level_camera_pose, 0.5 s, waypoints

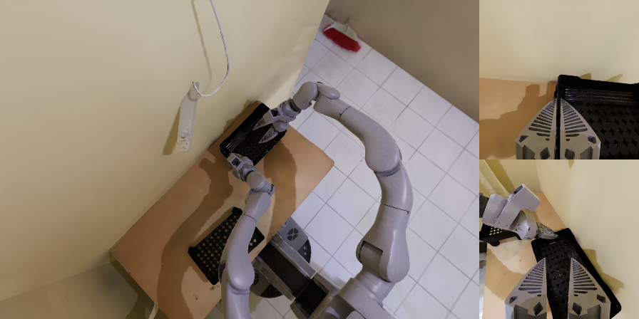R 84 1098 372, -53 82 -22, -38 0 92, 58. L -52 1212 297, -40 75 53, 68 -15 72, 6. Camera 1366, -1 97 23, 100 1 0
R521774343447582478462500592058 L487803324460575553568485572006

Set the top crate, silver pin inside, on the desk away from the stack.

L486792325463573557565477572000
